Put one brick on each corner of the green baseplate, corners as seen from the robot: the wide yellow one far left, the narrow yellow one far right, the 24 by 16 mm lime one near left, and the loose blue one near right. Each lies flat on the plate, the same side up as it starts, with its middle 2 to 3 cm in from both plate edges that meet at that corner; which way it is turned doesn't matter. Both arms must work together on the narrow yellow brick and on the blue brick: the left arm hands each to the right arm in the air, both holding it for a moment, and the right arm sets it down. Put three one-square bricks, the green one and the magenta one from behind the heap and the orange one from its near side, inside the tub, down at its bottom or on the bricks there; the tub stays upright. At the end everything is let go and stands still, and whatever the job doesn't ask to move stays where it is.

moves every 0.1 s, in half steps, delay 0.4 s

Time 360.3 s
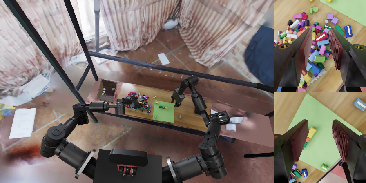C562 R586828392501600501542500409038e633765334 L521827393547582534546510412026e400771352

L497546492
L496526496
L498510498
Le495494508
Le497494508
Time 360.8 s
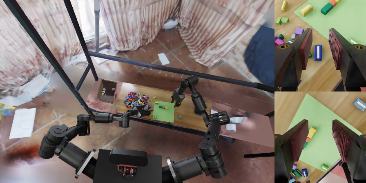C562 R586828392501600501542500409038e633765334 L537840384558572538554501416026e404783339

hold
hold
hold
hold
hold
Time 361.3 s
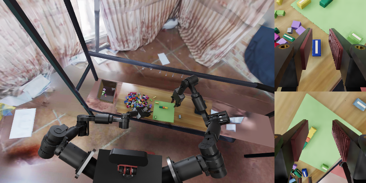C562 R586828392501600501542500409038e633765334 L537843383558572538554501416026e404784338

L498502500500500500494
L498504502500500500494
L498504502500498500488
L496504500500498500489
L496506500500498500490
L496506500500498500495
L498512500
L498520500e496496504
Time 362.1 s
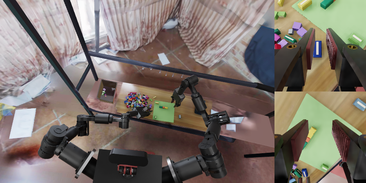C562 R586828392501600501542500409038e633765334 L537843384558572539555501416011e404784338

L498520498e497496506
L498516500
L500508500
hold
hold
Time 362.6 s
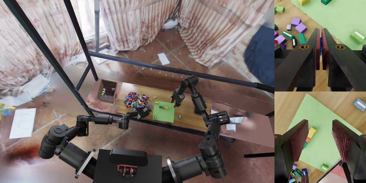C562 R586828392501600501542500409038e633765334 L536846383558572539556500417003e403784338

hold
L504500496
L507500489
L509502485
L511502483
L509486487
L505474490
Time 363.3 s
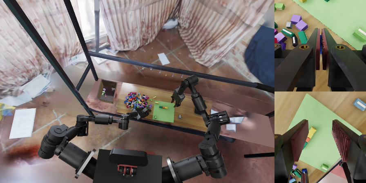C562 R586828392501600501542500409038e633765334 L536847383558572539556501417003e403784338

L492474497500500500535
L480474504500500500535e480486522
L484494503500500500525e483490515
L492510503500500500507
L496510500
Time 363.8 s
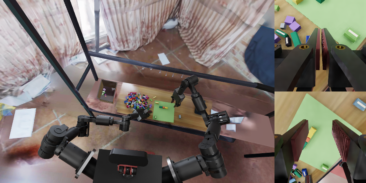C562 R586828392501600501542500409038e633765334 L538845380558572539556501417008e405784338

L498504500
hold
hold
L500502502500500500494
L500504504500500500494
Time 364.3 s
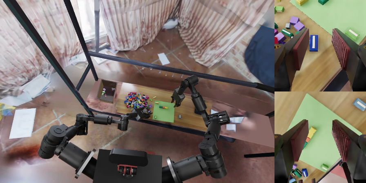C562 R586828392501600501542500409038e633765334 L535843380558572539556500417036e402783340

L502504506500500500488
L503502508500500500488
L503502508500500500488
L502504506500500500489
L502510504500500500491
L500516504500500500493
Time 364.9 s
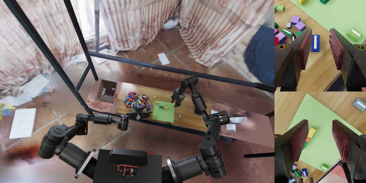C562 R586828392501600501542500409038e633765334 L535845382557572539556500417021e402783340

L500516502
L500516500
L500510500
hold
hold
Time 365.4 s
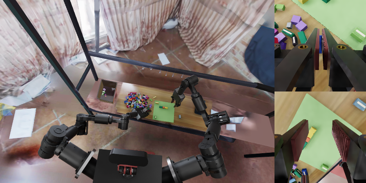C562 R586828392501600501542500409038e633765334 L536847383558572539556500417003e403783340

hold
L504502496
L505504492
L507504487
L509502487
L509498485
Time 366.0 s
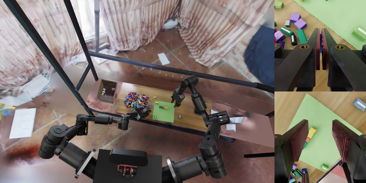C562 R586828392501600501542500409038e633765334 L536848383558572540556501417002e403783339

L507496487
L501482492
L496468496e496486520
L486474503500500500536e486486521
L479484512502500500536
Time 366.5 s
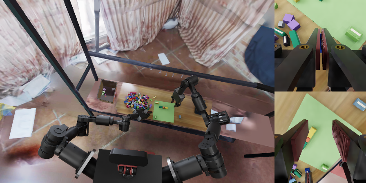C562 R586828392501600501542500409038e633765334 L538848380558571540556501417002e404783339

L487498507502500500525
L494510501500500500507
L498508500
hold
hold
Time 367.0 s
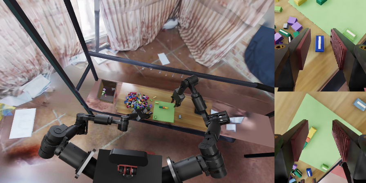C562 R586828392501600501542500409038e633765334 L536844380558571539556500417034e403782341

hold
L498506498500500500494
L498512496500502500494
L496518496500502500491
L496522498
L496520498
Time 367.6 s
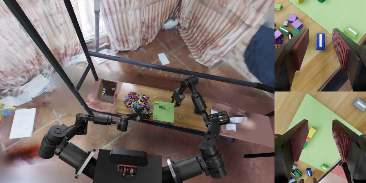C562 R586828392501600501542500409038e633765334 L535845379558571539556500417036e402783340

L498516498
L500510498500500500494
L500504498500500500494
L500500500500500500488
L500500500500500500491
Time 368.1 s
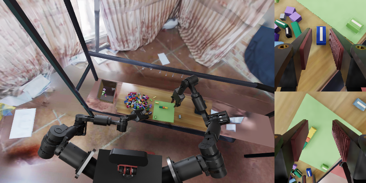C562 R586828392501600501542500409038e633765334 L534849379558571539555500417027e401784339

L500498500500500500494
hold
hold
hold
hold
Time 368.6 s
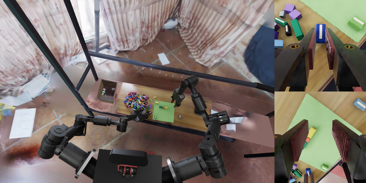C562 R586828392501600501542500409038e632765334 L534850379558571539555501417014e400784339

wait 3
R486498499500498500494 L500488500
R472498500500498502494 L500476500
R438496499498496504493 L502460504
R411496497497492506500 L509446509
R388494499497490508500 L521448516500504500500
R377494498497492508500 L530454524500510500500
R391502493497492506500 L526470520500510498500
R413510489496494504500 L515486515500506500500
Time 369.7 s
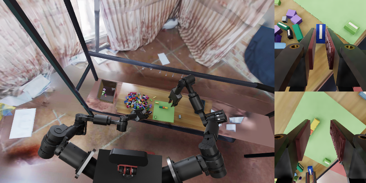C562 R575828392498600499545500411030e625766337 L535843379558572539555500417014e401782341

R439522485 L505496508
R456530484e469524485 L500498504
R475524488e481522486
R485516489
R494506497
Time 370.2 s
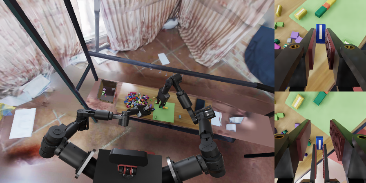C562 R552829390493600496550500413030e610766340 L540837383560572535550500413014e404777346

hold
hold
hold
R496506496
R493512493
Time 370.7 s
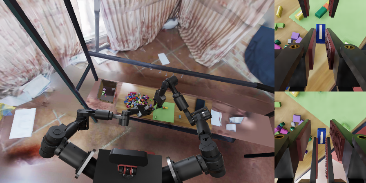C562 R547833388493600496550500413030e605769338 L540836383560572535550500413014e404777346

R493518491
R493520491
R493518493
R494514495
R498508498500500500494
R500502500500500500494
R500500500500500500488
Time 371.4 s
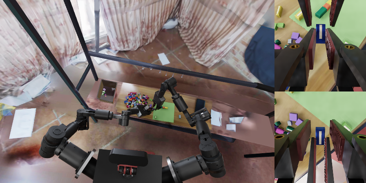C562 R545837387493600496550499413030e605770337 L540836383560572535550500413014e404777346

R500500500500500500488
R500500500500500500491
hold
hold
hold
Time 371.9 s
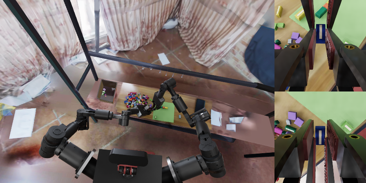C562 R545838386493600496550500413017e605771337 L540836383560572535550500413014e404777346

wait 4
L500500500500500500516
L502500500500500500516
L500500500500500500512
hold
hold
hold
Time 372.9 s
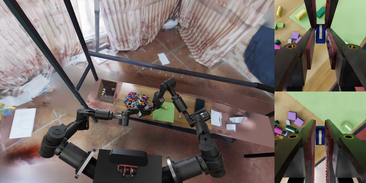C562 R545838386493600496550500413014e605771337 L540837383560572535550500413022e404777347

hold
R513500507 L494490495
R527500514500498500500 L485482491
R552500496502470500500 L485476513502500498500
R572498476502442500500 L487470537
R585496463502430498500 L511486577502502496494
R588496454502422496500 L533502610503504494494
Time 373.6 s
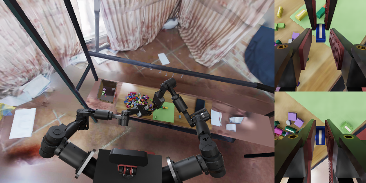C562 R546838387493600496551500414014e607771336 L539835382560572535549501413028e404776347

R590496452500420498500 L536510621502502496492
R590496452498420498500 L540510619502502496500
R588504454498424498500e578484473 L537518605501500494500
R583510457498428498500e574484470 L528530590501500494500
R550534474498460498500 L512540545
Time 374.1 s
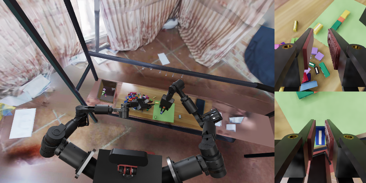C562 R567837378497600494595501468014e627768334 L542833403563569534547501412021e406770352

R521554492500490500500 L497548508
R506544496 L496536496
R502524496 L496524496
R500510498 L498510498
hold
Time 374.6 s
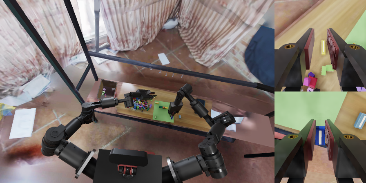C562 R582841370502600493599500517014e641765329 L547840421566566535546501411020e415765354

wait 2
R500508498 L500508498
R498514496 L500518496
R500518496 L498524494
R500520498 L496524496500498500500
R500518500 L496522496
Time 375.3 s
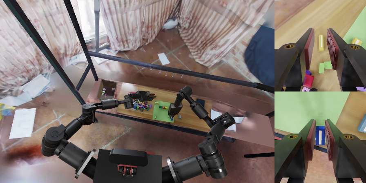C562 R582846370501600492599500517014e642767327 L547844420566566535546501411020e416767352

R500514500 L498518496
R500508500 L498510498
hold
hold
hold
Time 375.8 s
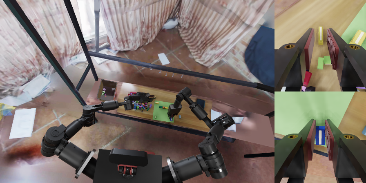C562 R582850369501600492599500517014e642768326 L546849420566566535546501411020e417769350

R500500498500500500516 L500500500500500500494
R500500500500500500516 L500500500500500500494
R500500500500500498512 L500502500500500500490
L500500500500500500492
hold
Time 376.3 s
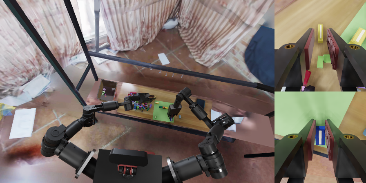C562 R582851369501600492599500517018e642768325 L546850419566566535546501411018e417769350

hold
hold
hold
L502500500500500500507
hold
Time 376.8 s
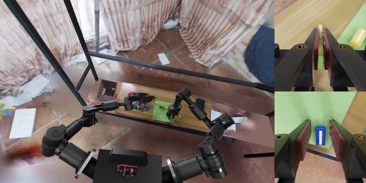C562 R582851369502600492598500517029e641768326 L546850419566566535546501411006e417769350

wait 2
R500486500 L500488500
R500472500 L500474500
R493452515500512500500 L506458501
R486434529502524500500 L509448507
R471442565506548499494 L516448473
R460458592506572498494 L517454436
R450462601506578498494 L512474431
R448462601506576499500 L507490441
R448464601506576499500 L501498464
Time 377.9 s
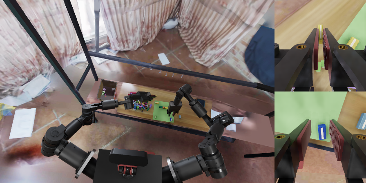C562 R581841373502600493600498501028e638766330 L547842418566567535547501412006e415767352

R450464599504578500500e399478539 L500500480
R449474581504566502500e406478530 L501500492
R445486565504556504500
R452510528502530502500
R457526496500506500500
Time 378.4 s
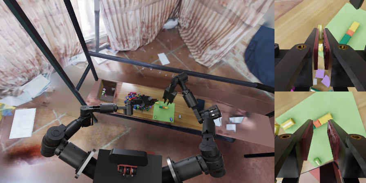C562 R570831399501600497573498432023e617763341 L550836405566566535546501411006e412770350

R473524488
R485516491
R494508497
hold
hold
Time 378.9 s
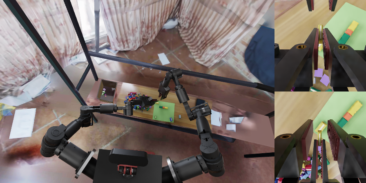C562 R558831409499600500547500412023e602760345 L550836405566566535546501411006e412771350

hold
R498508498
R496514498
R494520497
R492522497
R492518497
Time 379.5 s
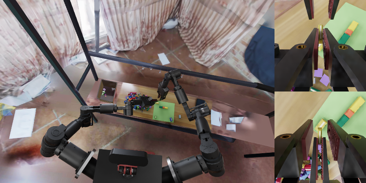C562 R557833408499600500547500412023e600761344 L550836405566566535546501411006e412771350

R494514497
R496508496500500500494
R500502498500500500494
R500500500500500500489
R500500500500500500491
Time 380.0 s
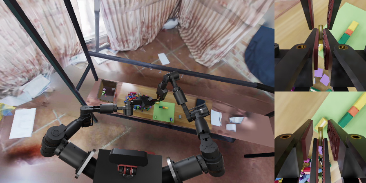C562 R555838408499600500548500412023e600763343 L550836404566566535546501411006e412771350

R500500500500500500492
hold
hold
hold
R500500500500500500507
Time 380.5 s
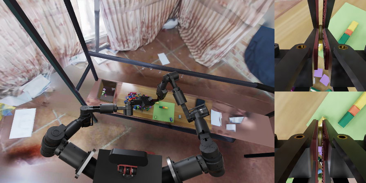C562 R555839408499600500547500412006e599763343 L550836404566566535546501411006e412771350

hold
hold
hold
L500500500500500500516
L500500500500500500516
L500500500500500500512
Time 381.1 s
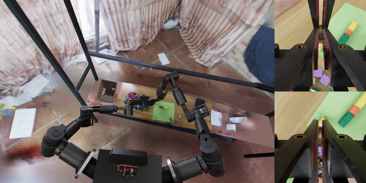C562 R555839408499600500547500412006e599763343 L550836404566566535547501412006e412771350

hold
hold
hold
hold
R513500507 L488488495
